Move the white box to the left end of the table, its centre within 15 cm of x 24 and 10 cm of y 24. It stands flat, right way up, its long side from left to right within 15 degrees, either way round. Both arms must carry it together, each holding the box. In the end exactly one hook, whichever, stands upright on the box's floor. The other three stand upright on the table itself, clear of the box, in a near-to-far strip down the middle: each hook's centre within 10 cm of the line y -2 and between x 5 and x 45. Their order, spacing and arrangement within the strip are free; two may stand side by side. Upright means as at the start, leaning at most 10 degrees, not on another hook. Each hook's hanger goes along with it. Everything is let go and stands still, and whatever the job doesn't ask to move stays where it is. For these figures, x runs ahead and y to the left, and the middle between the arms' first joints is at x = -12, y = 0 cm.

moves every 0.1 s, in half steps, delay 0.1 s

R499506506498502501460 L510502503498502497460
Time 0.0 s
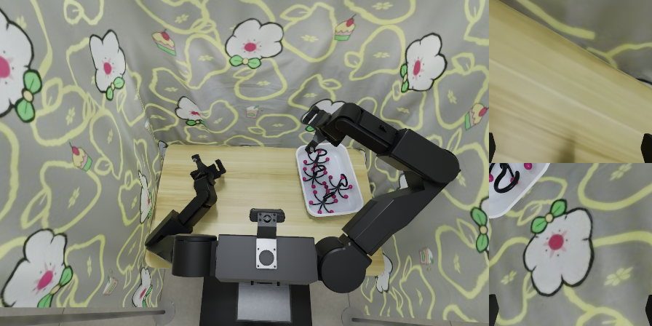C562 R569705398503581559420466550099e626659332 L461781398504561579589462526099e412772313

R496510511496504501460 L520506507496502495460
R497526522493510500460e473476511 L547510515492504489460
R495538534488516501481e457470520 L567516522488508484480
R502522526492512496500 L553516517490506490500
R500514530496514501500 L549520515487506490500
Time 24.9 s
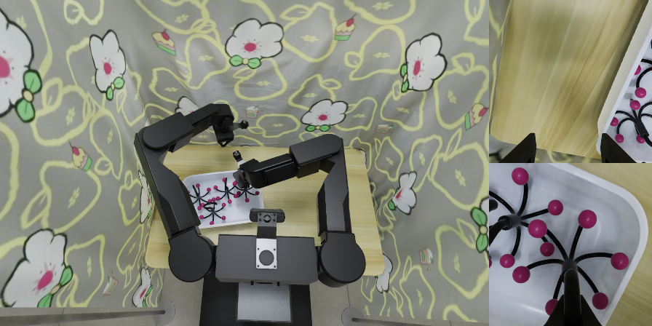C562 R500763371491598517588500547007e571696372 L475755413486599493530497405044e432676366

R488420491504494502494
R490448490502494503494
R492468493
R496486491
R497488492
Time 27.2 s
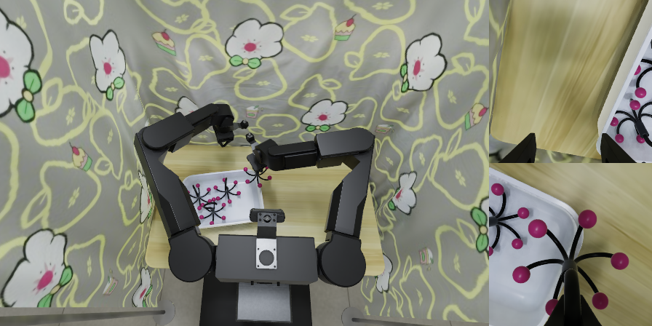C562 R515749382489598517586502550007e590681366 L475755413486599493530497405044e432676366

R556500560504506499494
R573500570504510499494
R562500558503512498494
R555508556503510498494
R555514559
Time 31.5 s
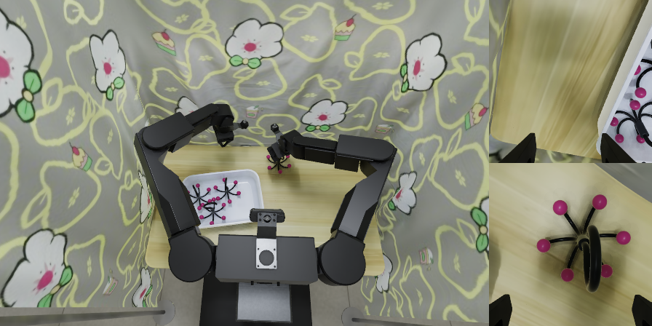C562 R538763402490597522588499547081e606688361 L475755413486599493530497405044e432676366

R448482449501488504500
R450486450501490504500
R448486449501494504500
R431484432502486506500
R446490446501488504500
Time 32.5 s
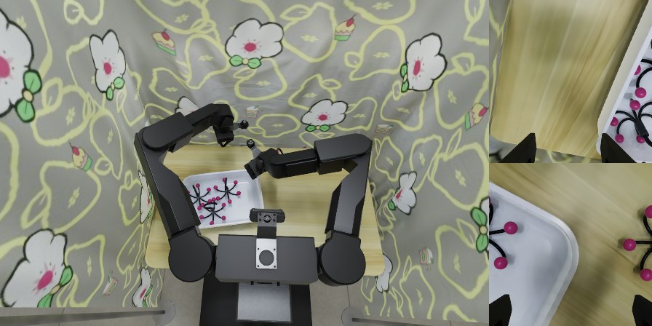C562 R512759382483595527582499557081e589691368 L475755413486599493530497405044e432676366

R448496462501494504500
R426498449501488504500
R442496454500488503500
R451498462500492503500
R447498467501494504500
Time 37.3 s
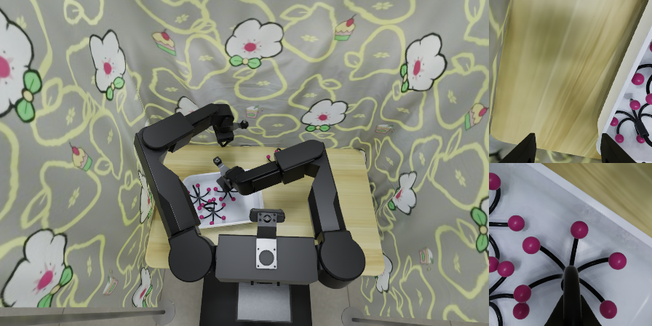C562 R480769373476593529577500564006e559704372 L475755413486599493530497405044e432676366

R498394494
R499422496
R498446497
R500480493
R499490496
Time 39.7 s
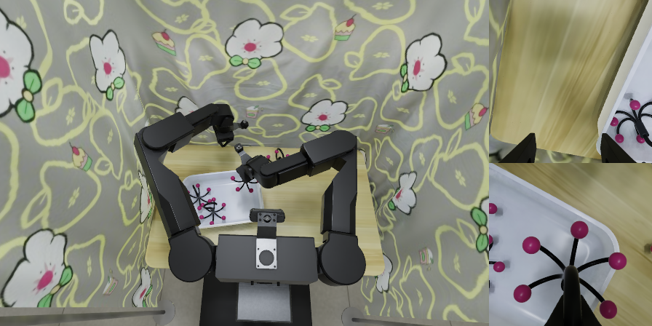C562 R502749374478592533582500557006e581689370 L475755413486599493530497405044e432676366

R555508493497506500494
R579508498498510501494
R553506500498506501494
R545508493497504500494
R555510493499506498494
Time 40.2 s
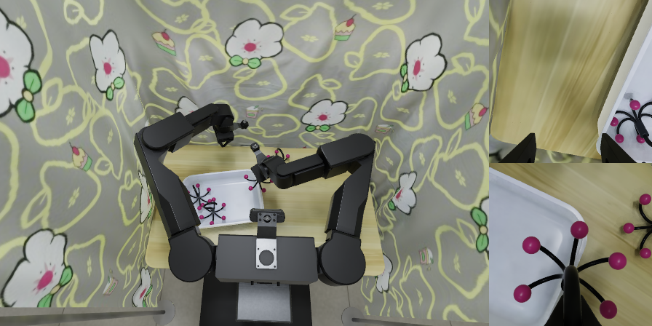C562 R515748374479592534586500552006e594689366 L475755413486599493530497405044e432676366

R578510496499510498494
R580520499497510500494
R572534498497508500494
R560536497499506498494
R548554494499504498494
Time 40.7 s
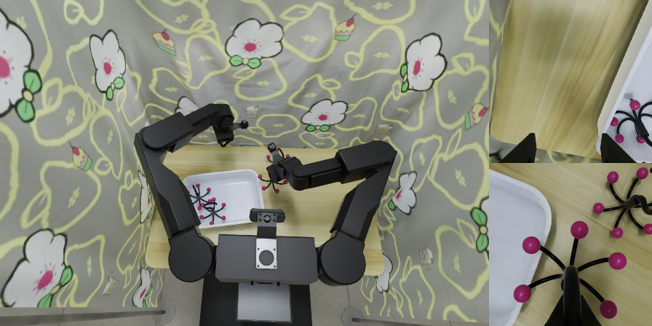C562 R532751374482592535589500545006e608691360 L475755413486599493530497405044e432676366

R538566494499502498494
R537576489493504498494
R530572493496504498494
R520564500e509532496
R516562498e504528499
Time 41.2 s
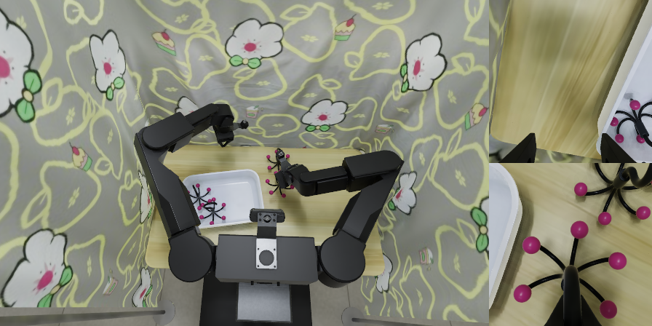C562 R539763373482591537590500544006e615699356 L475755413486599493530497405044e432676366

R518552501495504496494
R515540503496506498494
R514536505498506497494
R509532506
R509534506
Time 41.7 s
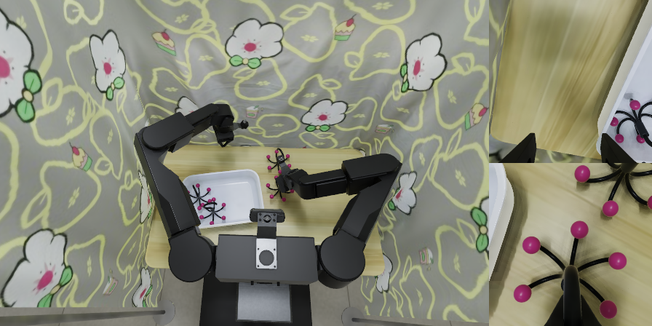C562 R540771372482592535590501544006e616703356 L475755413486599493530497405044e432676366

R506530505
R506530505
R505528504
R505528504
R505524504
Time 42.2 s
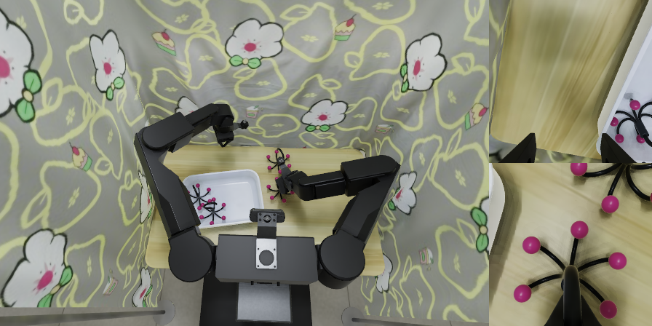C562 R541775372483592535590501543006e616705356 L475755413486599493530497405044e432676366

R505520506499502498539
R504516505499500498539
R506514505499502498530
R506514505500502497509
R506514505
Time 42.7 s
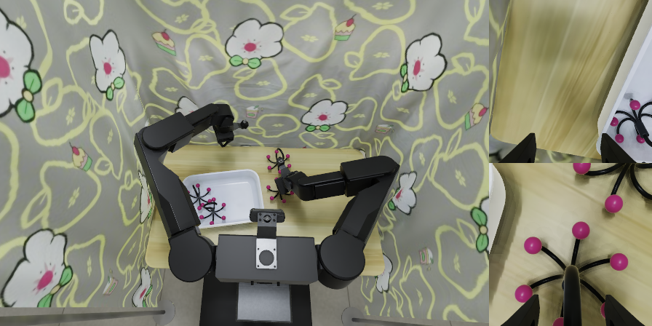C562 R540776372482592535590501544044e616706356 L475755413486599493530497405044e432676366

R506512501
R503506500
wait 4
R502490496
R504478492
R504448482
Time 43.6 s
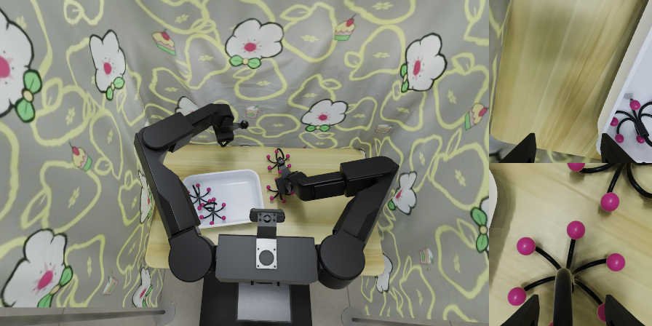C562 R542778373484592535591500542044e616706356 L475755413486599493530497405044e432676366

R504422472502496503500
R483410468504484505510
R472422463501478504510
R447444467502468503506
R427460473502460503500
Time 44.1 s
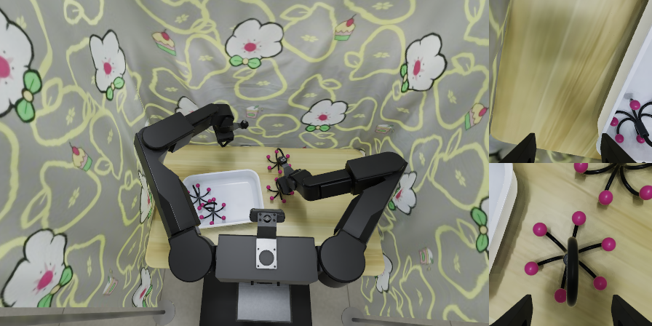C562 R541764368482592534588500548053e616697356 L475755413486599493530497405044e432676366

R417474473500456500500
R424478480502460499500
R455486494504476499500
R454486500504478499500
R441484492502468499500
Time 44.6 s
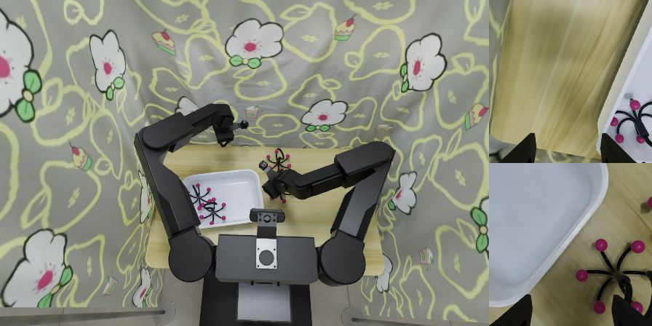C562 R525760362471592525569501573054e606691361 L475755413486599493530497405044e432676366

R450482498503476500500
R451484502504478499500
R441484495503470500500
R452484499504478499500
R450486498504478499500
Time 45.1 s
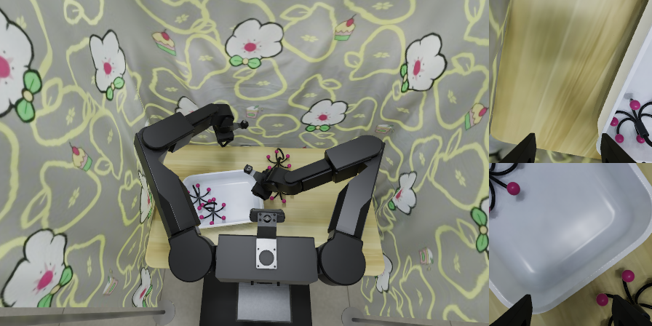C562 R511758359466592517549502587054e597688365 L475755413486599493530497405044e432676366

R440486493503468500500
R450488498503478500500
R450492498504478499500
R440494490503468500500
R449494496504478499500
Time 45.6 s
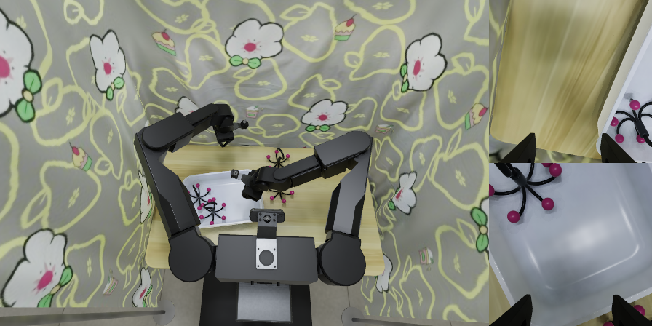C562 R500757356462592508527502596054e588686367 L475755413486599493530497405044e432676366

R450496498504478499500
R442498489503468500500
R452498496503480500500
R450500493502478499500
R442502489502468499500
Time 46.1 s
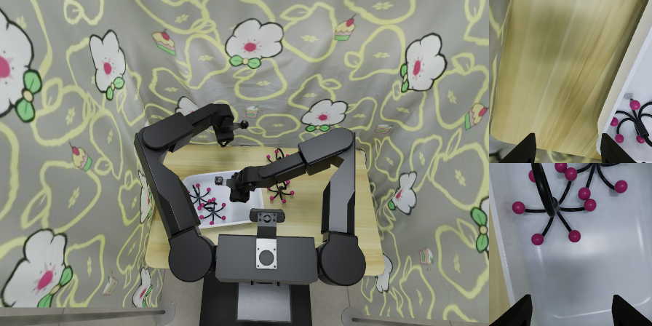C562 R487758352461592500504502600054e576686370 L475755413486599493530497405044e432676366

R449500496504480499500
R450504493503480500500
R446508488502472499500
R436522491502478499500
R442534486500482500500
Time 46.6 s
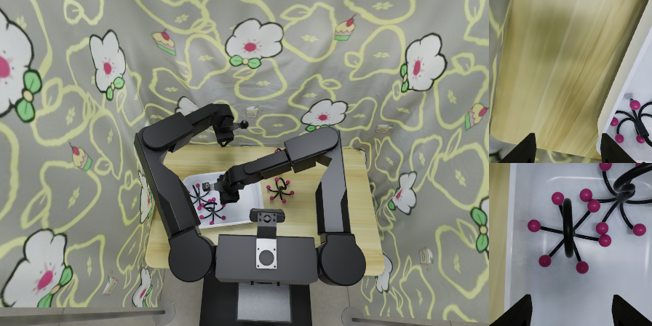C562 R473760349462592492478500598054e564688371 L475755413486599493530497405044e432676366

R466546491499492498500
R476544498e475546504
R481536492e482546503
R484520489
R486512495
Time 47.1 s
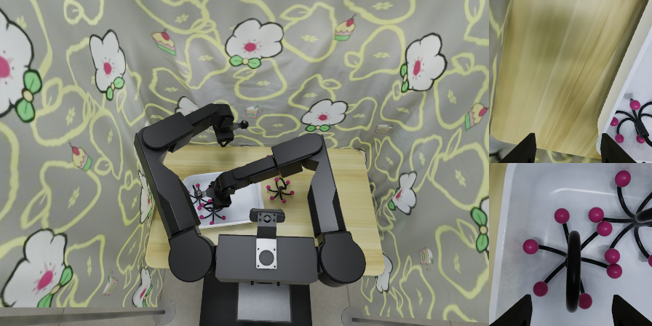C562 R468769348463592489475501597054e555696371 L475755413486599493530497405044e432676366

R488512497
R488516494
R488516491e493530500
R490512493e496532501
R490508490
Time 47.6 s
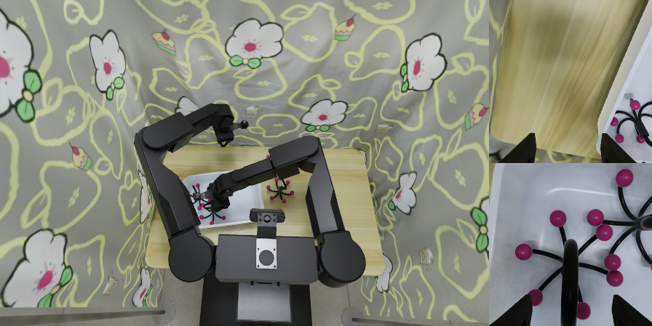C562 R467774348464593490475500597054e554699371 L475755413486599493530497405044e432676366

R489500496
R487502500
R489502496
R492500493e497514500
R492496493e500510500
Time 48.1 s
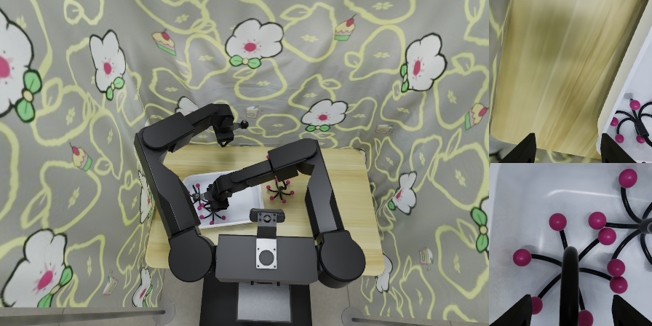C562 R466776348464593490475500597054e553703372 L475755413486599493530497405044e432676366

R492494493
R493492498
R494492499
R496492498
R496494498
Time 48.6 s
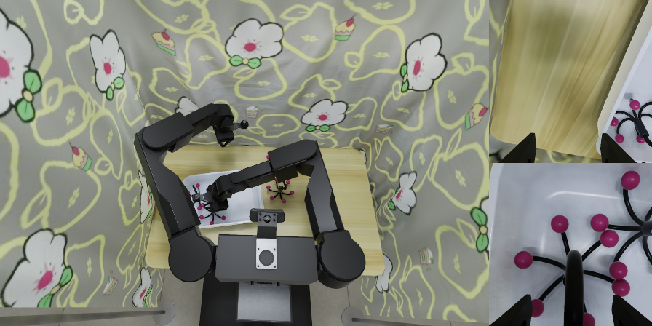C562 R465776347463592490475501597054e553704372 L475755413486599493530497405044e432676366

R498496497
hold
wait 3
R499500498500498500460
R500500500500498500460
R500500500500500500461
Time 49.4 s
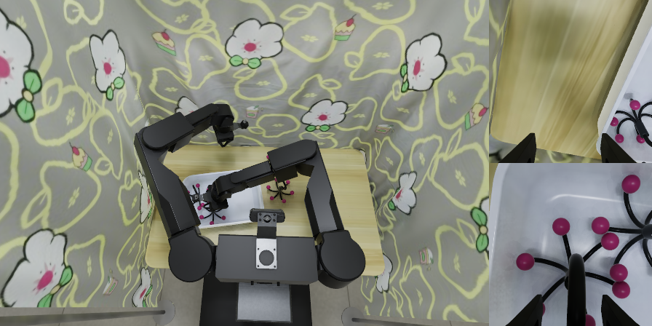C562 R465775347463592489474501597029e553704371 L475755413486599493530497405044e432676366

R500500503500500500482
R501500502500500500494
R501500504501500502494
R500500503500500500494
R502500503
R502498503
R504496505
R505494506
R505482506e517506502
R506474508e520504503
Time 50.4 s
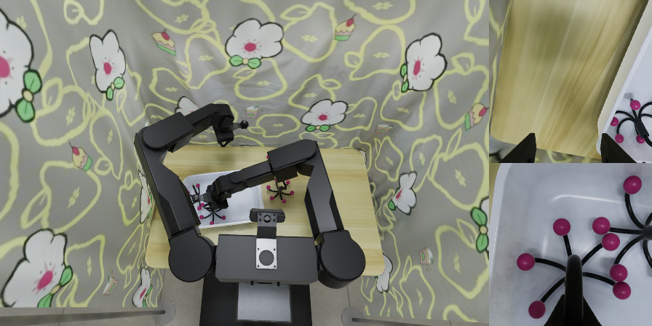C562 R465775347464593489474501596007e553704372 L475755413486599493530497405044e432676366

R502458503
R508450497
R507426490
R510412487
R512416483
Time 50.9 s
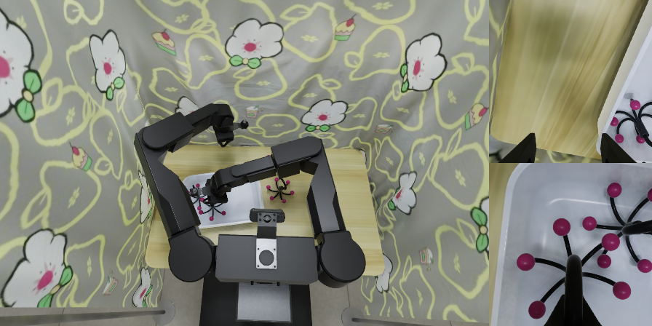C562 R465762348464593490475501597007e556699372 L475755413486599493530497405044e432676366

R512426483
R512454486e517486499
R507474490e513498500
R506490491
R506498491
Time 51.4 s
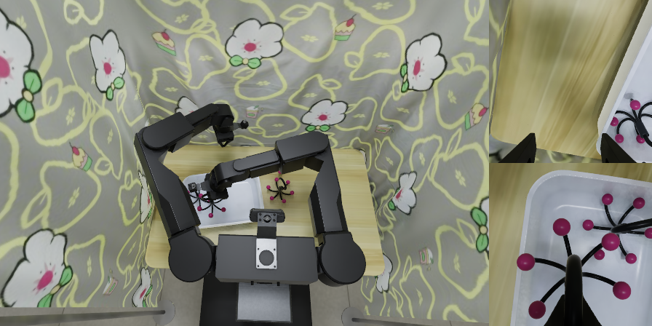C562 R467750347463592491474499597007e559693371 L475755413486599493530497405044e432676366

R506500491
R507500490
R507500490
R507500490
R505500494
hold
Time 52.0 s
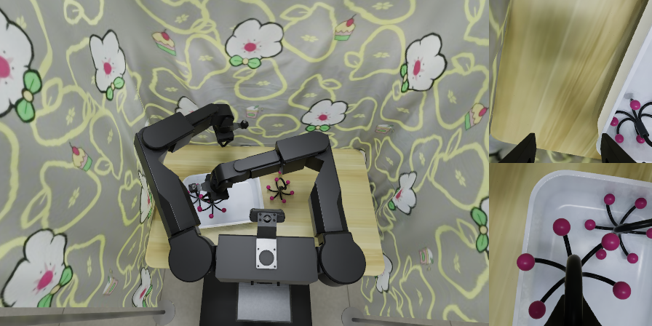C562 R467749346463592491474499597007e560693371 L475755413486599493530497405044e432676366

hold
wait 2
R512502499500496500494
R523500497500494500494
R549502495500486500494
R566502490500480500494
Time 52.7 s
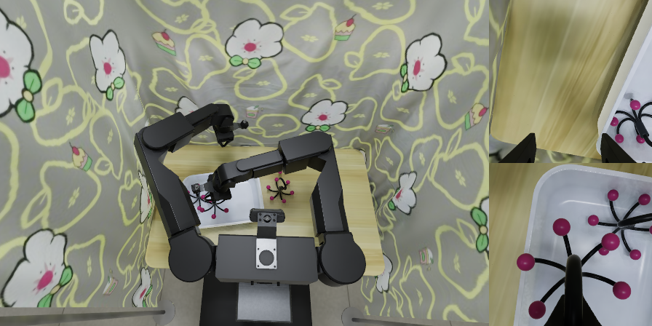C562 R471749346463592489470500596007e563693372 L475755413486599493530497405044e432676366

R554502494501486502494
R554502494503484500494
R564502489502478499494
R575502493502480499494
R547502502503490500494
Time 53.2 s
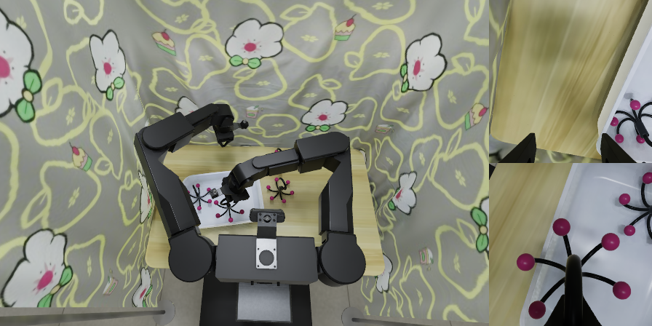C562 R486749343465592481455502589007e577693371 L475755413486599493530497405044e432676366

R546502498504486499494
R558504491504478499494
R576504495504480499494
R550502502503490498494
R546502498503488498494
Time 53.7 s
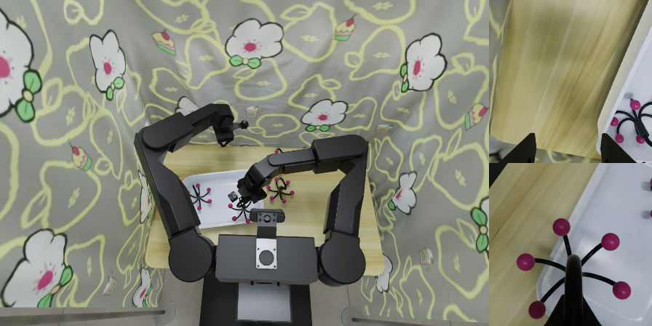C562 R501749341468592476443501582007e590693368 L475755413486599493530497405044e432676366

R558500494504478499494
R577502499504480499494
R549502505504490499494
R546502500504488499494
R560502492503478498494
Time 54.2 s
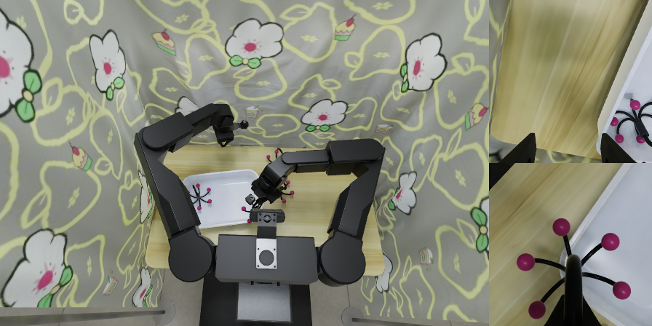C562 R514749339471592472431500573007e602693363 L475755413486599493530497405044e432676366

R576502497503480498494
R546502505504490499494
R543510500504490499494
R556522495504480499494
R559524495502484499494
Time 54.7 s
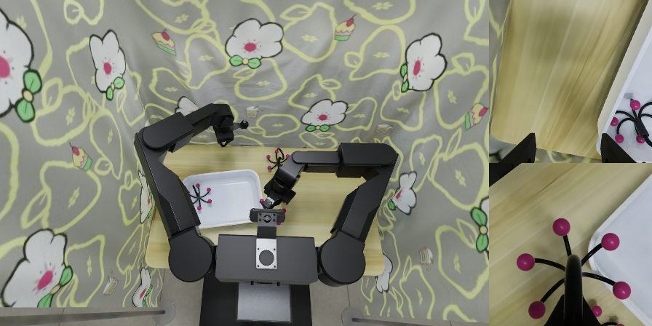C562 R528750338476592469420499560007e611694359 L475755413486599493530497405044e432676366

R545544496499490498494
R535558496500488500494
R532558493497492500494
R523558500500496500494e516546488
R513554507
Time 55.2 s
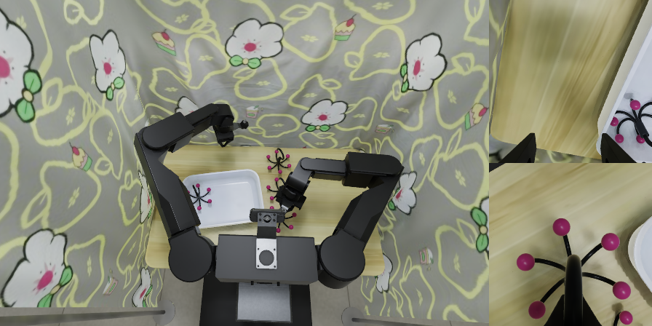C562 R539762335480592467414500551007e618704355 L475755413486599493530497405044e432676366

R510548503
R509542508499500498494
R506526511
R501524514
R501524514
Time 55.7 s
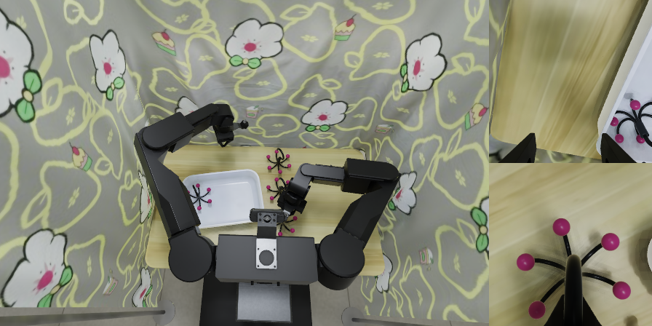C562 R541771334481592466412500548007e620713353 L475755413486599493530497405044e432676366

R500524510
R501522512
R501520512
R501520512e497502502
R501514512e496492505
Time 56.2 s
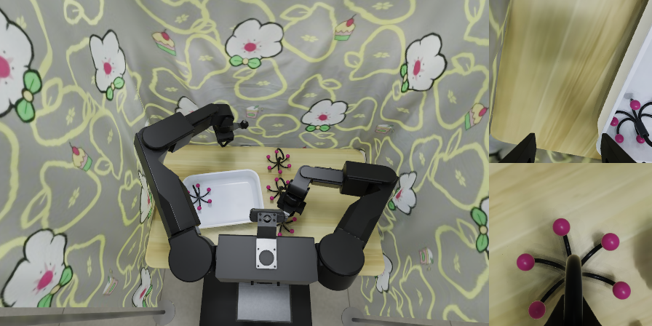C562 R541775334480592466412499548007e620716352 L475755413486599493530497405044e432676366

R504512512
R505518514
R504516512502502496539
R504514512502502496539
R504512509502502496529
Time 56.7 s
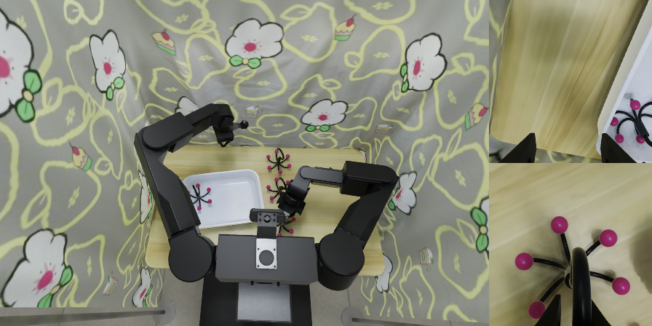C562 R541776334479592466412498548025e620716352 L475755413486599493530497405044e432676366

R503512508502502496509
R503510508
R503510508
R500506507
R501504504
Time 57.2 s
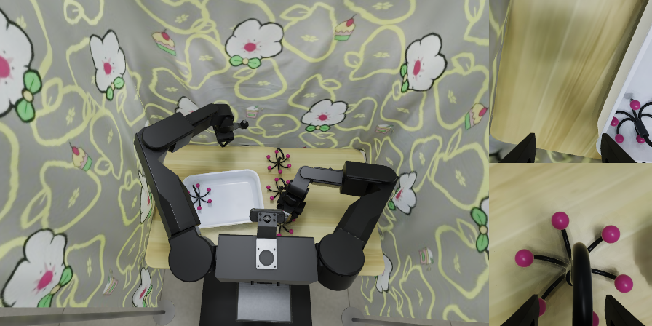C562 R541777335480592466413499549044e620716352 L475755413486599493530497405044e432676366

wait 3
R502490506
R504480509
R509454518
R512430526
R517426535
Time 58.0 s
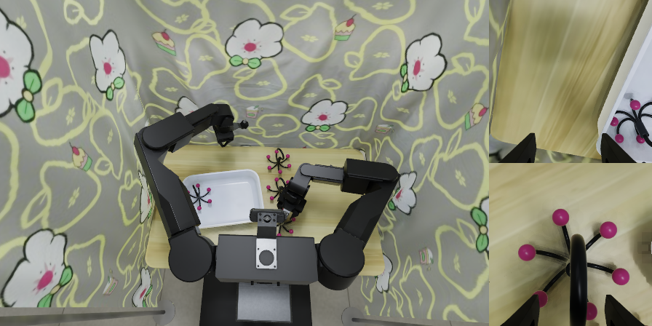C562 R542771338481592466413500548044e620711353 L475755413486599493530497405044e432676366

R517432529
R512454519
R507474512e502458496
R504488502e500474497
R505492506
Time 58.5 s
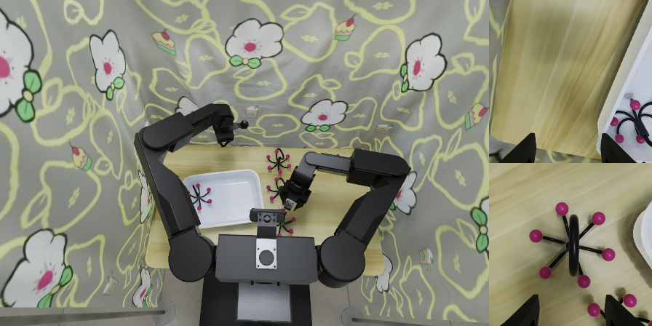C562 R544761341481592466413500549044e621699352 L475755413486599493530497405044e432676366

R503496500
R503496500
R502496499
R503496500
R503496500
R500496500
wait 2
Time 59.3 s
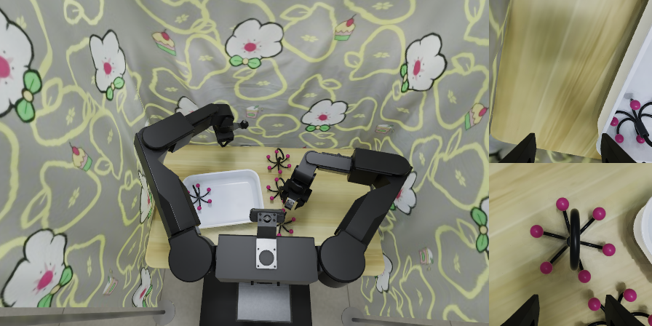C562 R545761342481592467413500549044e621698352 L475755413486599493530497405044e432676366

hold
hold
hold
hold
hold
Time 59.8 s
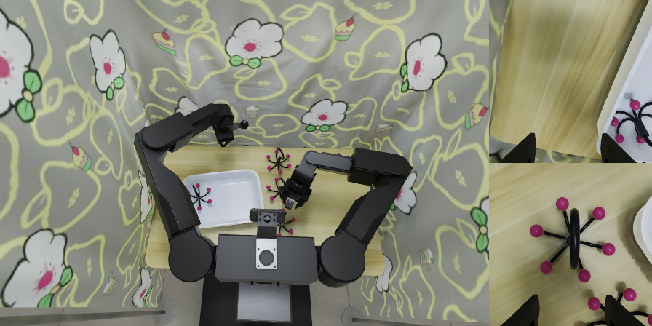C562 R545761342481592467413500549044e621698352 L475755413486599493530497405044e432676366

hold
hold
hold
hold
hold
